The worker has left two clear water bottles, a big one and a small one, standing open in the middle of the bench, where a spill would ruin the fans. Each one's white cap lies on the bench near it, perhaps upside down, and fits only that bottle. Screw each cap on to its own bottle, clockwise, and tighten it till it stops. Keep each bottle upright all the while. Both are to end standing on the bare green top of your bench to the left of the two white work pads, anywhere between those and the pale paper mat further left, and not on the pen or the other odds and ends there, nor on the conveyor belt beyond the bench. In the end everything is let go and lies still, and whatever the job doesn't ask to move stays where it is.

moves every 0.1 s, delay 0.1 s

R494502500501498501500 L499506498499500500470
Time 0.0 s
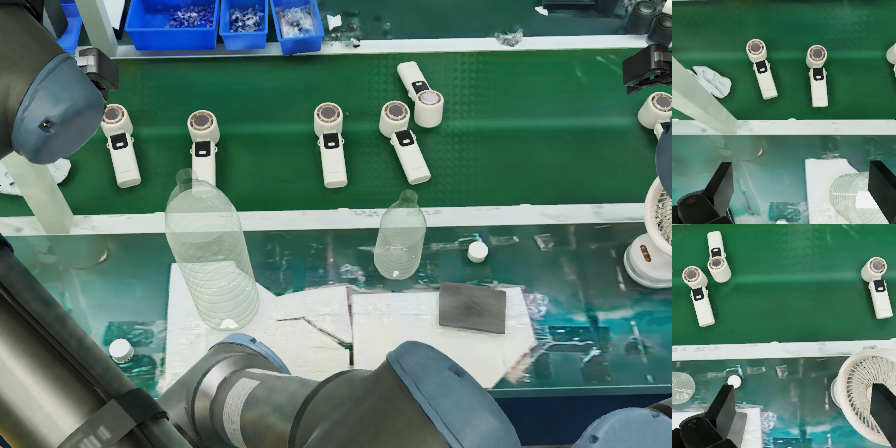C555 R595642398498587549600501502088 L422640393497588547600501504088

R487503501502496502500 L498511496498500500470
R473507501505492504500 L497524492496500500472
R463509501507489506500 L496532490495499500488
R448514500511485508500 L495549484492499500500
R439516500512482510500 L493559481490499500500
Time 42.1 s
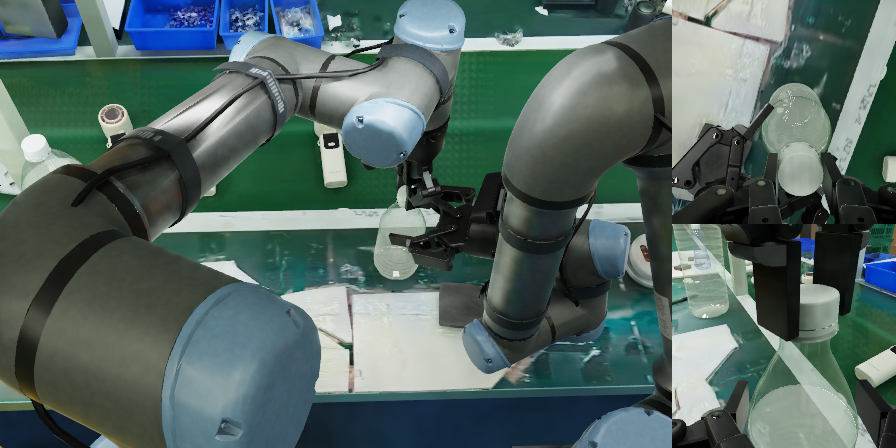C555 R521714402412529536538500593071 L526698400501600500467500595030

L498500499499456501490
L499501499499456501490
L499501499500472500490
L499502499500488500490
L499501499500515500490
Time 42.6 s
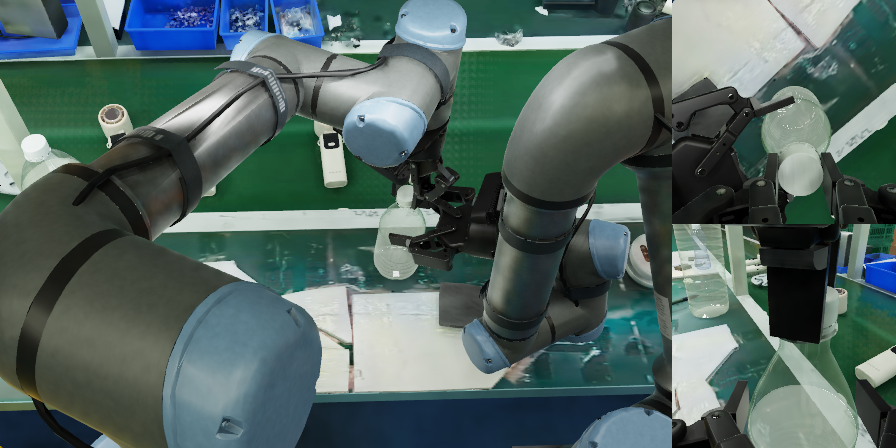C555 R521714402412529536538500593071 L525698400500600500424500565030

L499500500500530500490
L499500500500541500490
L499500500500541500490
L499500500500541500490
L499501500500541501490
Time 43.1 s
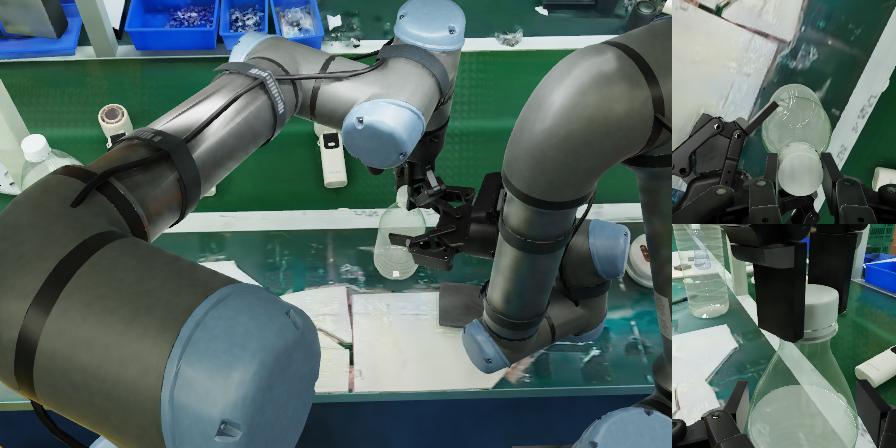C555 R521714402412529536538500593071 L525698399500600500463500593030

L499501500500541501490
L499501501500541501490
L499501501499541500490
L499501501499541500490
L499501501500541500490
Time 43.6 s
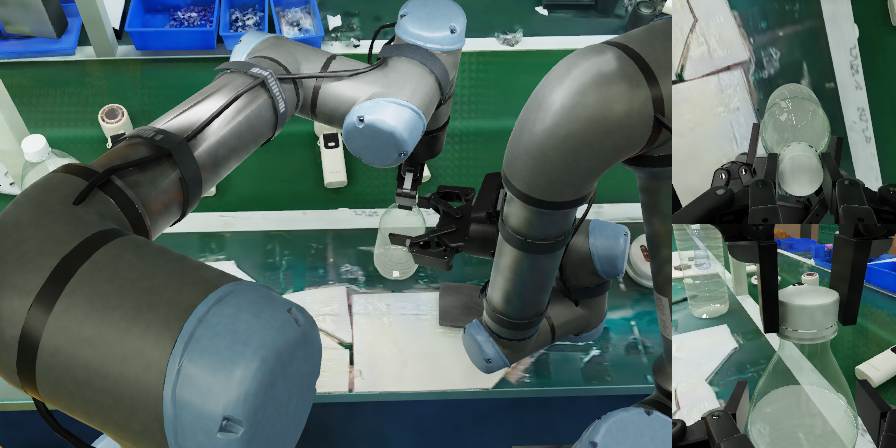C555 R521714402412529536538500593071 L525698400500600500527500596030

L499501501500541500490
L499501501500541500490
L499500501500541500490
L500500501500541500490
L500501501500541500490
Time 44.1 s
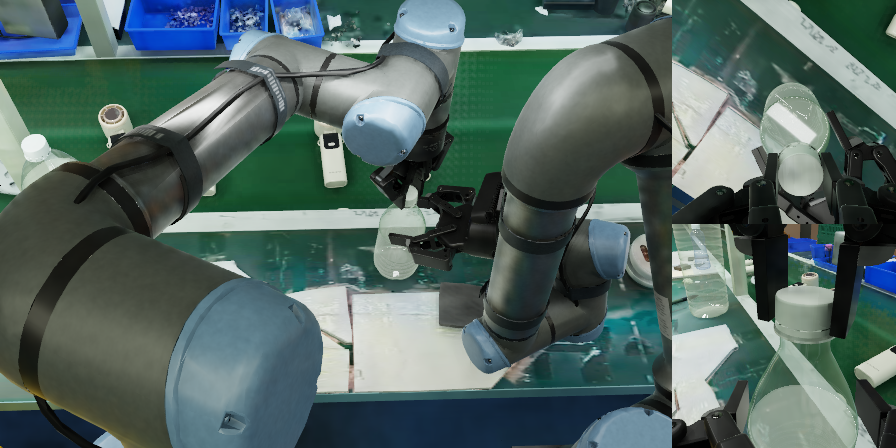C555 R521714402412529536538500593071 L525699400500600500580500560030

L500501501500541500490
L500500501500541500490
L500500501500526500490
L500500501500511500490
hold
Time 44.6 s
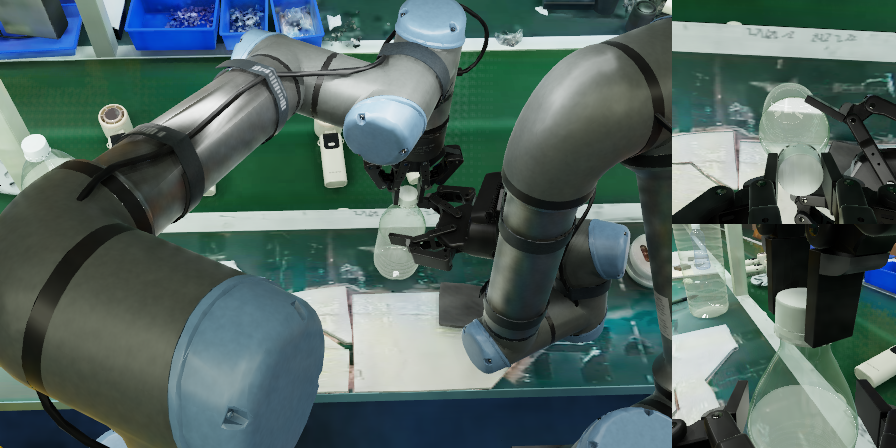C555 R521714402412529536538500593071 L525699400500600499600500509030

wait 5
L500497501
L500494502501500500490
L500494502501477500490
L500496502501454500490
L499498501501436500490
L499498501501437500490
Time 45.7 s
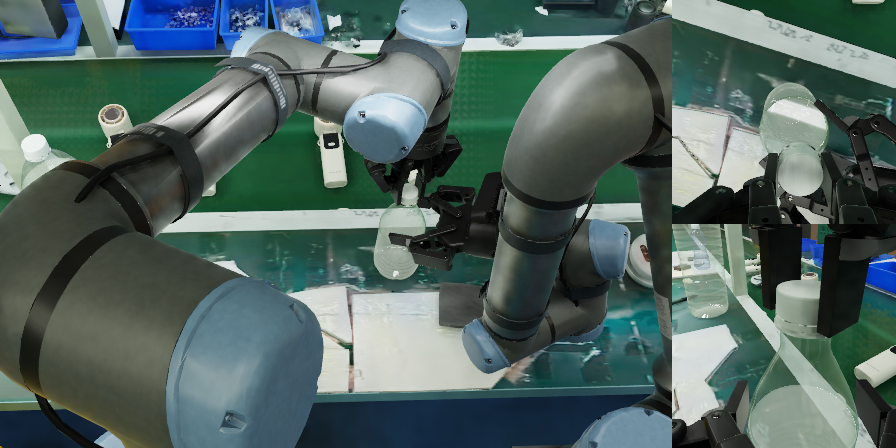C555 R521714402412529536538500593071 L525698400500600500590500543030

L499499501501437500490
L499500500500437500490
L499500500500436500490
L499499500500436500490
L499499499500436500490
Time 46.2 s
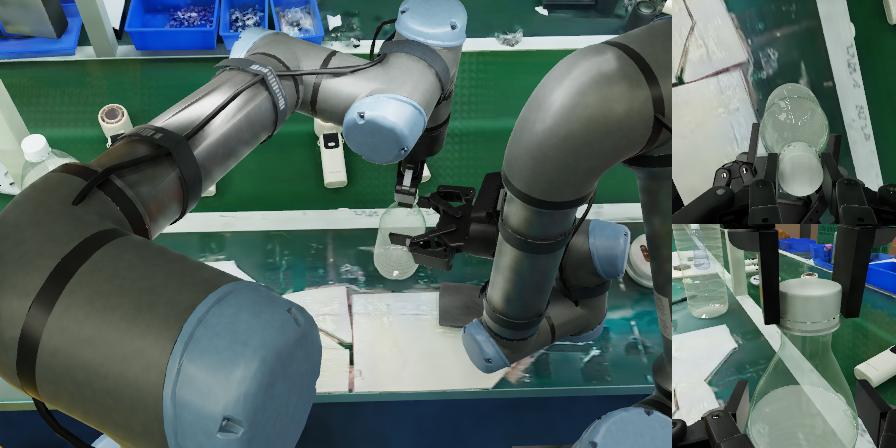C555 R521714402412529536538500592071 L525697400500600500513500599030

L499499499500437500490
L500500499500437500490
L500501499500437500490
L500501499500459500490
L500501499500482500490
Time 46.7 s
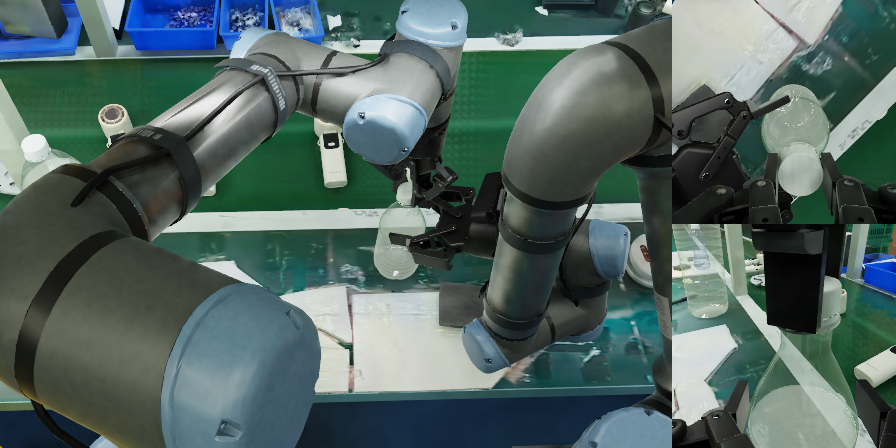C555 R521714402412529536538500592071 L525697400500600500425500566030

hold
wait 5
L499501499500502500490
L499502499500504500490
L499502500500505500490
L500503500500505500490
